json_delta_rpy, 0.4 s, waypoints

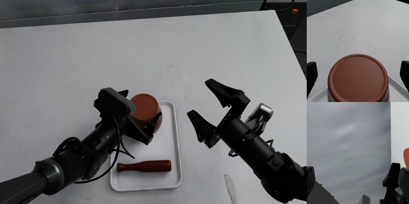R 285 -126 213, 87 50 -1, -18 29 -94, 99. L 332 10 137, 64 -66 -40, -72 -70 -1, 99. Camera 17 23 745, 47 -7 -88, -14 -99 0

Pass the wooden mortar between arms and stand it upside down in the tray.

{"right": {"grip": 1.00}, "left": {"position": {"x": -31.3, "y": 31.7, "z": 61.5}, "rotation": {"roll": -4.7, "pitch": -4.6, "yaw": 0.6}, "grip": 1.00}}
